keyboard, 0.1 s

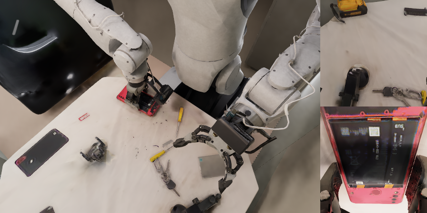R -85 702 455, 0 100 -1, -53 0 -85, 77. L 70 478 126, -72 27 -64, -66 0 75, 120. Camera 717, -1 86 52, 100 1 0

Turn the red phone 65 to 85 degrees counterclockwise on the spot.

R> r2 s1 z23
